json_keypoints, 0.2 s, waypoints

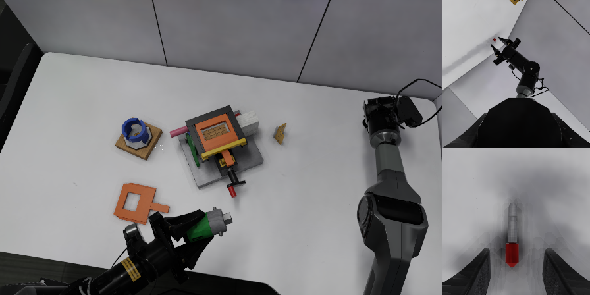R 553 -413 28, 21 -38 -90, -87 -49 1, 41. L 196 7 241, 70 -66 -25, 60 37 71, 44. Camera 101 -46 870, 38 6 -92, 16 -99 0
{"right": {"points": [527.8, -367.3, 135.8, 579.0, -398.6, 27.6, 526.1, -428.2, 28.1]}, "left": {"points": [112.0, 87.0, 270.8, 215.6, 19.0, 263.2, 177.3, -4.5, 218.0]}}

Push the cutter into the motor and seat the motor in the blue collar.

{"right": {"points": [530.0, -370.7, 130.4, 582.9, -401.6, 23.0, 531.3, -431.1, 22.6]}, "left": {"points": [112.0, 86.9, 270.7, 202.4, 10.8, 247.5, 190.4, 3.5, 233.3]}}
